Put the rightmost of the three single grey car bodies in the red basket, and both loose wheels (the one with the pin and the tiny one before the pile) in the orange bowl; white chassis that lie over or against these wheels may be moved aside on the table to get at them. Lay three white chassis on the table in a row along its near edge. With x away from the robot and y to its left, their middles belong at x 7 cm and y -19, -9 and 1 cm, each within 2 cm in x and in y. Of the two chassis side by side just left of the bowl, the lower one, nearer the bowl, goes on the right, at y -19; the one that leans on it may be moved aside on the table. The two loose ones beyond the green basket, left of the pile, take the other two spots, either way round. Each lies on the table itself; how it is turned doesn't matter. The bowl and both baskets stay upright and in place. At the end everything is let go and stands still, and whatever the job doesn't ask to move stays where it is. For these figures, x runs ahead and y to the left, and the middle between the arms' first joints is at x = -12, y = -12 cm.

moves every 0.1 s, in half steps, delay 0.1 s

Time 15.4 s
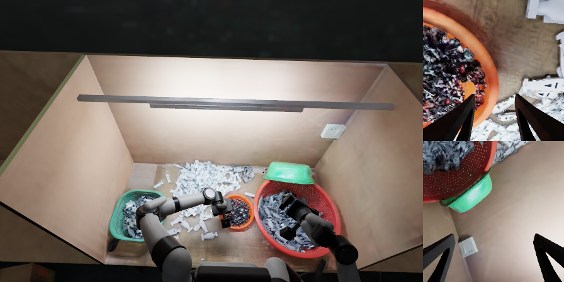C551 R585704345499565576415459533089e616729248 L516795366500600499402499479052e445706327

L458500498501504499509
L463502498501504501517
L465502496500506500516
L463500495501506499509
L469502500
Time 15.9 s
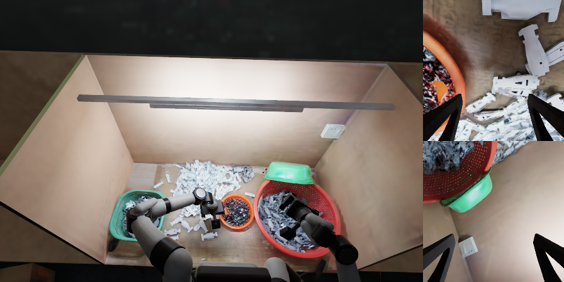C551 R585704345499565576415459533089e616729248 L505795365500600500402500481074e440702323

L480510497500504500510
L490514496500506500510
L490516496500504500506
L487516499
L489516497
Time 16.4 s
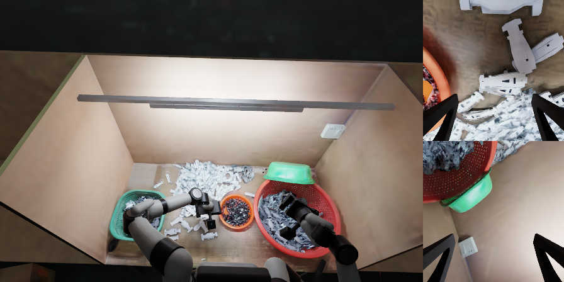C551 R585704345499565576415459533089e616729248 L502796365499600501401500483083e438702322

L490518496
L491516494
L491516494
L491514494
L494512494
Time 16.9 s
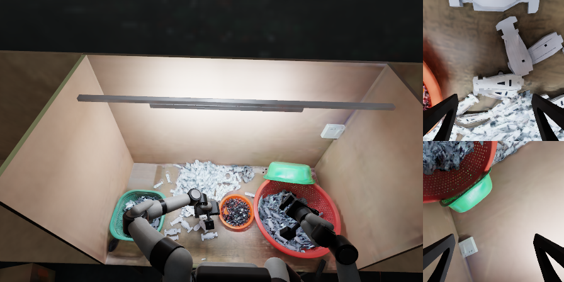C551 R585704345499565576415459533089e616729248 L501798365500600501401500483083e437702321

L496510496
L499508496
L499508496
L499506496
L499506496
L500506497
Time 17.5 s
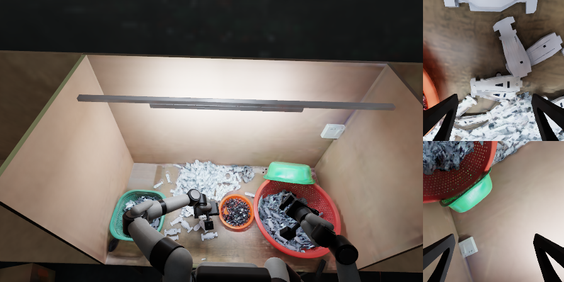C551 R585704345499565576415459533089e616729248 L500799365500600500401500484083e437703321

hold
hold
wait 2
L500512497
L500522494500498500500
L499528493
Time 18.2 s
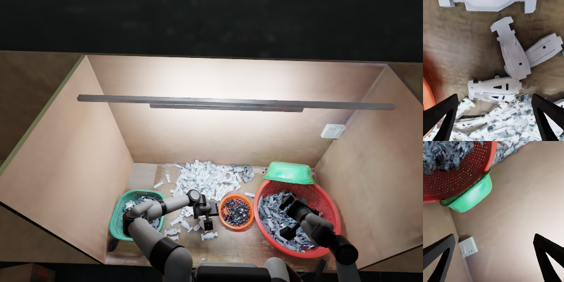C551 R585704345499565576415459533089e616729248 L499802364499600500401499484083e437704321

L501526499
L503516503
L504510501
L506504503501498499460
L504502504501498499460
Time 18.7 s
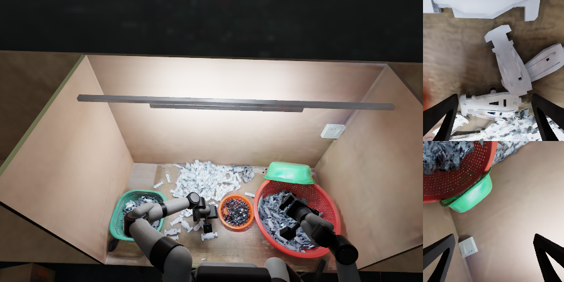C551 R585704345499565576415459533089e616729248 L499806363499600500401499483070e438706321

L503500503501498499460
L503500503500498500460
L501500504501498501460
L501500504501500501460
L501488501
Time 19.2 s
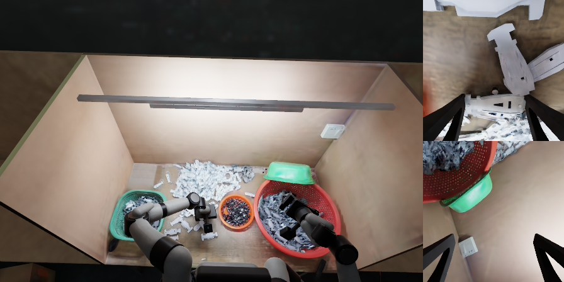C551 R585704345499565576415459533089e616729248 L499806364500600500402500483066e438706321

L503476500
L503458500
L506442503
L499460507
L496484507
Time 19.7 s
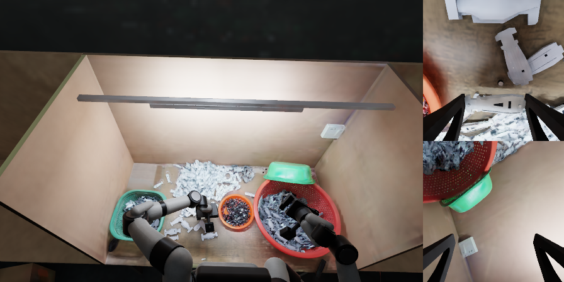C551 R585704345499565576415459533089e616729248 L502798363500600500401500484066e437703321

L494494503
L496496501
L496496501
L494496503
L496498501
hold
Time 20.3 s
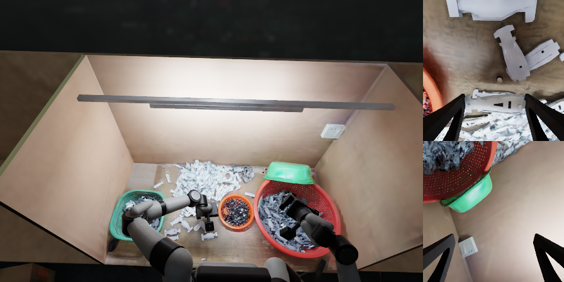C551 R585704345499565576415459533089e616729248 L501798363499600500401499484066e437702321

hold
hold
L510500493500510500490
L518502487500520500490
L530502481500532500490
L538504478501538499490
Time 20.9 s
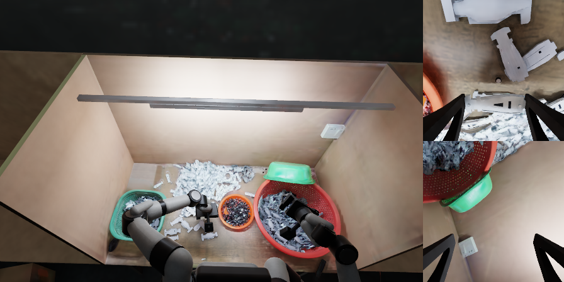C551 R585704345499565576415459533089e616729248 L502798361499600500400499493066e438702322

L544508473500542497490
L542508474500540497490
L542510474501540499490
L539512474500540500490
L531514480499536499490
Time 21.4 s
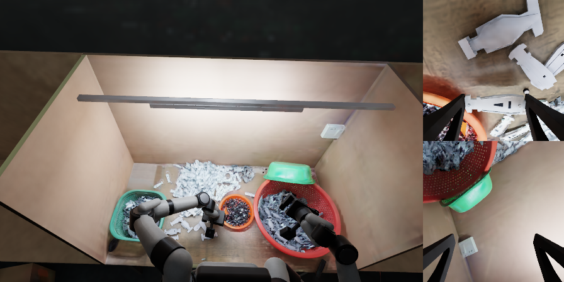C551 R585704345499565576415459533089e616729248 L511800355499600500404499527066e443704325

L524516487499532499490
L517522489500520500490
L517530486499510499490
L511526486499506499490
L506516491
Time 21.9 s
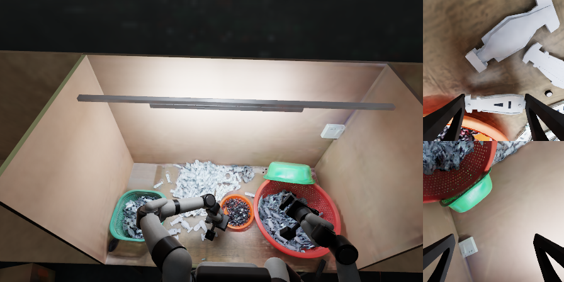C551 R585704345499565576415459533089e616729248 L514805353499600501409499541066e447707327

L506506497499502499514
L507504496499502499512
L507504496499502499511
L507504496
L507504496
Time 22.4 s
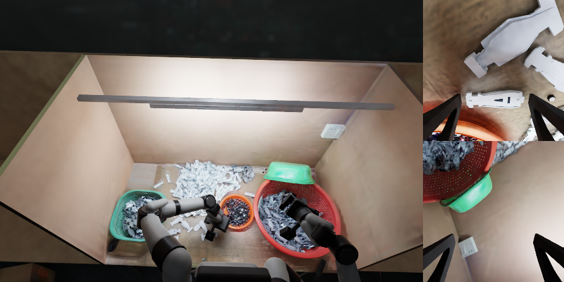C551 R585704345499565576415459533089e616729248 L515805353499600500409499541076e448708328

L503502497
hold
L500490500
L500480500
L499464501
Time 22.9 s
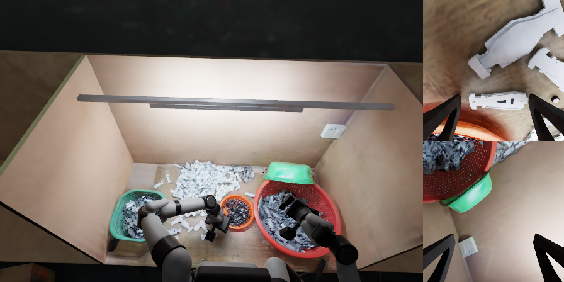C551 R585704345499565576415459533089e616729248 L516805352500600500409500542076e448708328

L499450501
L490468504
L490488504
L493496501
L494498500
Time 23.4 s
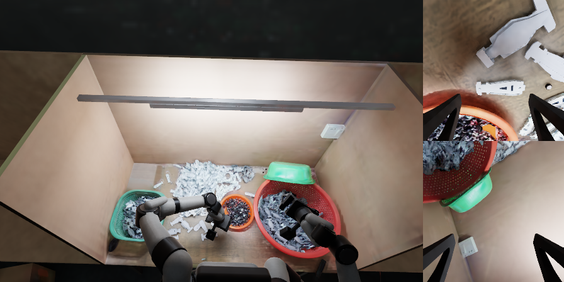C551 R585704345499565576415459533089e616729248 L516799352500600500410500543076e447704328

L494498500
hold
hold
hold
hold
L485498510500500500488
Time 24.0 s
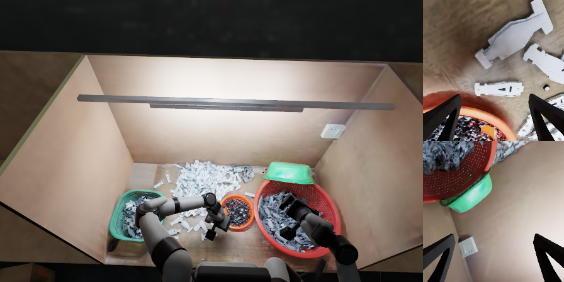C551 R585704345499565576415459533089e616729248 L515799352499600500409500542076e446704327

L470498519500502500488
L458498529501500499476
L451498533503500500483
L466500520501500501492
L473502519501500499483
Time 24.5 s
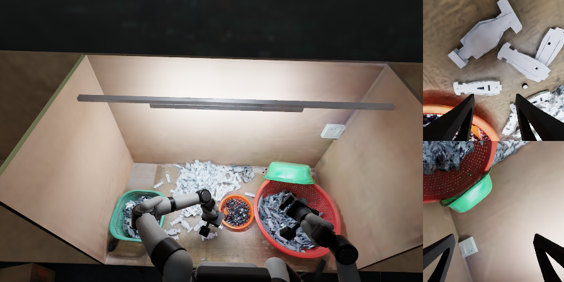C551 R585704345499565576415459533089e616729248 L507798356499600499410499543046e444702326

L475502520501500499483
L468504522500500500491
L479506513
L489510509501500499493
L492516506501500499493
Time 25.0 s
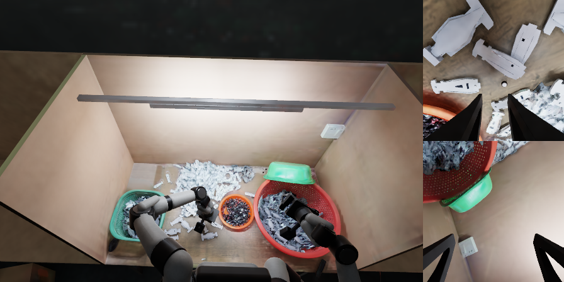C551 R585704345499565576415459533089e616729248 L502798360499600500410499545026e442701325

L492518506500498500495
L494516503
L499512504
L499512504
L497514503
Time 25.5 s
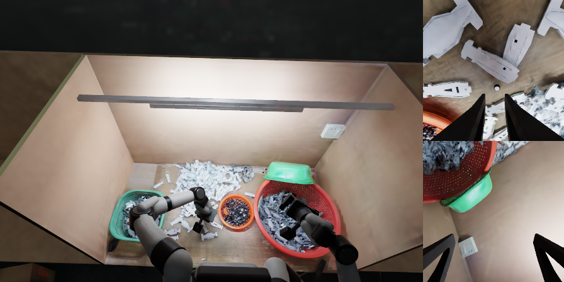C551 R585704345499565576415459533089e616729248 L499801361499600500410499543022e442703325

L497514500
L500510500
L501506501
L504504501
L503504500
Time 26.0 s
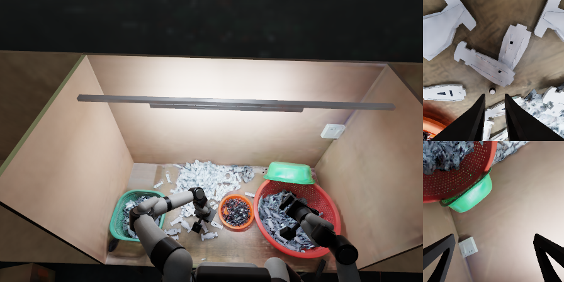C551 R585704345499565576415459533089e616729248 L498802361499600500410499543022e442703325

L504504499
L504504499
L504504499
hold
hold
hold
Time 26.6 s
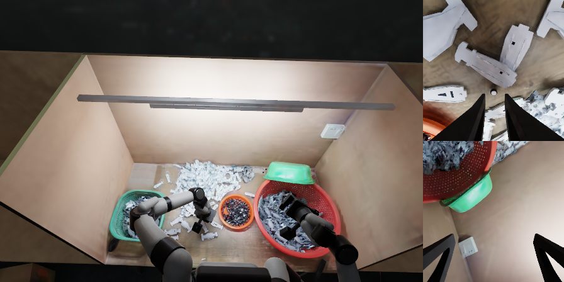C551 R585704345499565576415459533089e616729248 L499803361499600500410499543022e442704325

hold
L503506503
L503514503
L503518500
L501518499
L501512499
L501508501
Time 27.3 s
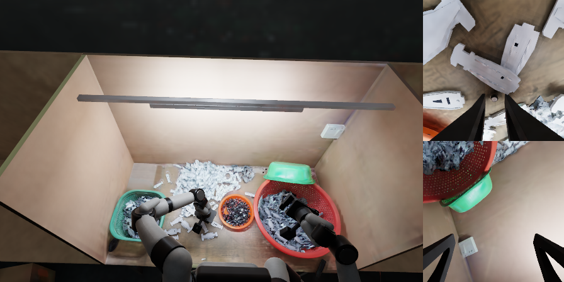C551 R585704345499565576415459533089e616729248 L499806361499600500410499544022e443706325

L501504501500500500479
L501502501500500500479
L500500500500500500493
L500500500500500500494
L500500500500500500494
L500500500501500499494
L503488500
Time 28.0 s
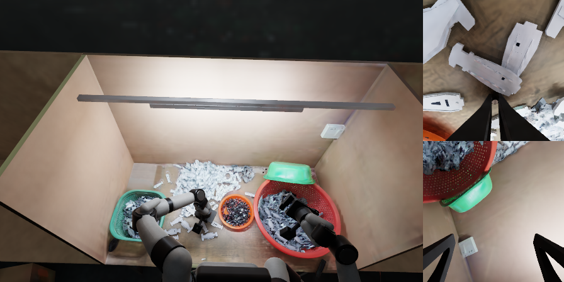C551 R585704345499565576415459533089e616729248 L499807361499600500410499544007e444706326

L501478501
L511458503
L511444508
L507460510
L497484506
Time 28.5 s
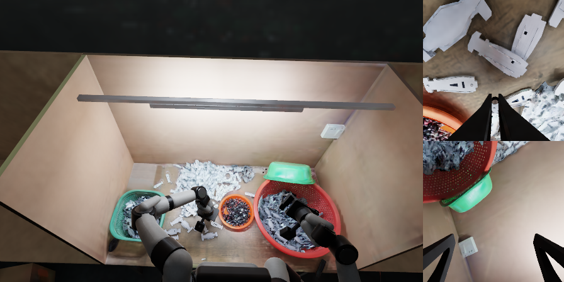C551 R585704345499565576415459533089e616729248 L503799362501600501410500544007e444703326

L493498499
L493500496
L493500496
L494500497
hold
hold
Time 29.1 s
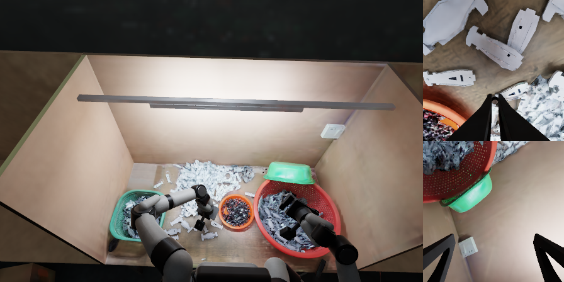C551 R585704345499565576415459533089e616729248 L502799363500600501410500544007e444702326

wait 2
L516498507
L533496512499498501494
L551496519500496500494
L564494523
L567494526501496499494
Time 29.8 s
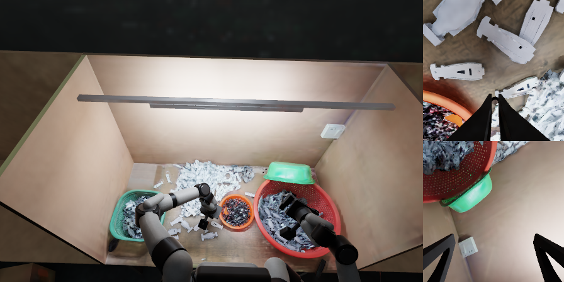C551 R585704345499565576415459533089e616729248 L509798365499600500409499542007e449703329

L567494526
L570494526500496497494
L570494523500496497494
L565500519501496499494
L564504518501496499494
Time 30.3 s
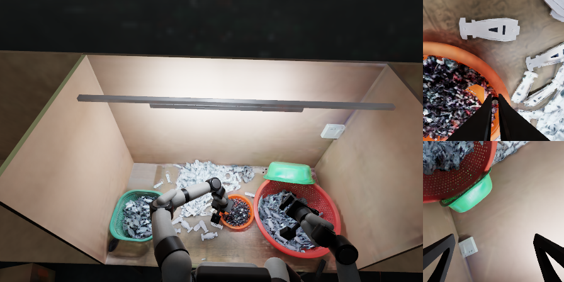C551 R585704345499565576415459533089e616729248 L523797372498600500408498539007e460707334

L551512514
L541516512500496497494
L527526507
L520530505
L513524501
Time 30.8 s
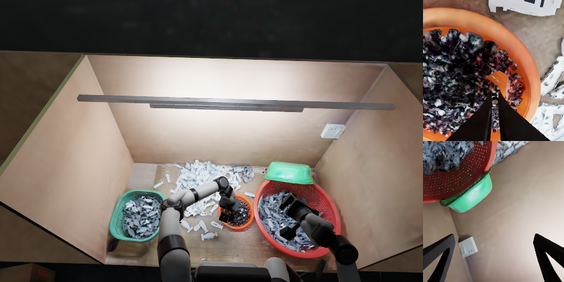C551 R585704345499565576415459533089e616729248 L530801374498600500407498536007e468710336

L511512500
L509504503501500499514
L509502503501500499514
L509500503500500497512
L507500501
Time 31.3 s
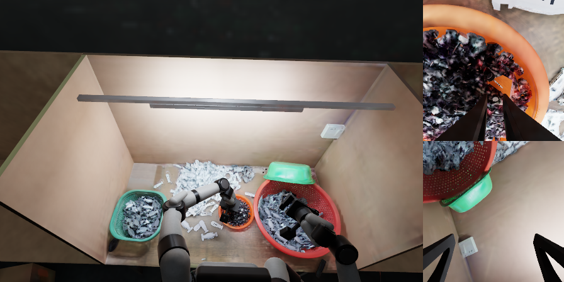C551 R585704345499565576415459533089e616729248 L531803374499600500407499536019e469712336

L506500503
L506502500
L504500501
L501490501
L499478501
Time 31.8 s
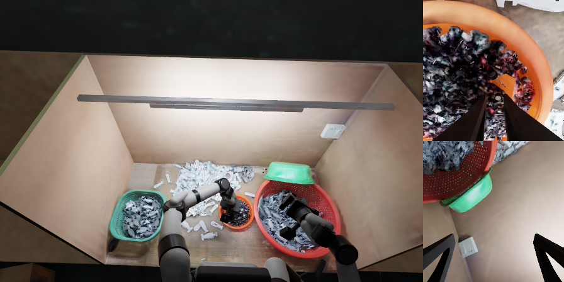C551 R585704345499565576415459533089e616729248 L532803374499600500407499536019e469711336

L493464501
L487452504
L483468506
L489488506
L493498501
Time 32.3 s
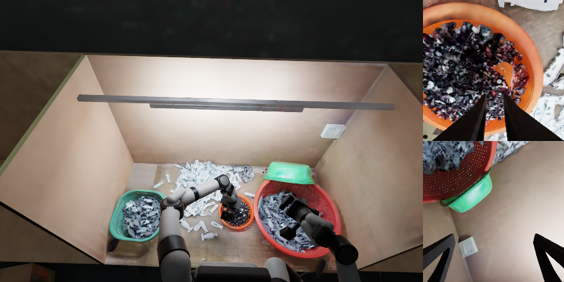C551 R585704345499565576415459533089e616729248 L532795375501600500407501536019e468708336

L493500501
L493500501
L493500499
L494500500
L496500499
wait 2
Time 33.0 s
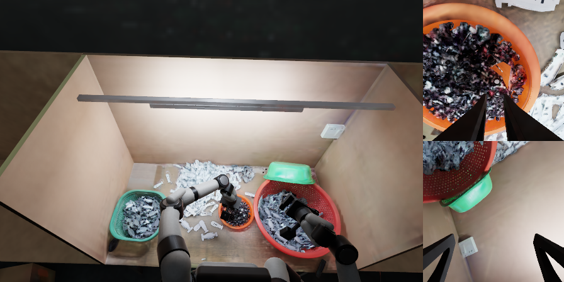C551 R585704345499565576415459533089e616729248 L532796374500600500407500536019e466708336

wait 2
L477500500501510501500
L456500502501522501500
L435502506500526500500
L432500506500526500500
L460498506500514500500
L469502503501516499508
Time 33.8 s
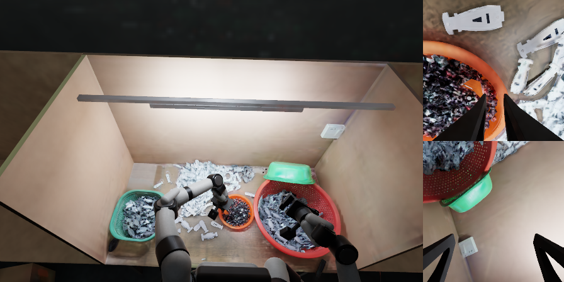C551 R585704345499565576415459533089e616729248 L517796374498600500415498553019e461707334

L466504503500522497508
L463506500499520499500
L473508499497510500500
L489512497499506499500
L496516501
